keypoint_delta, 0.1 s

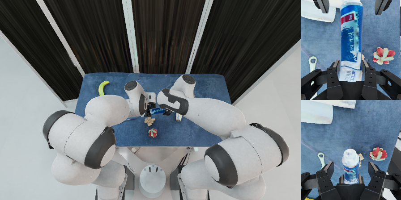R 88 947 469, -29 96 0, -1 -1 -100, 67. L -8 994 469, 29 96 1, 1 1 -100, 43. Camera 1139, 0 87 49, 100 0 0

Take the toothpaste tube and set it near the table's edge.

R490514504498500505499501496 L503500505501500538502500458
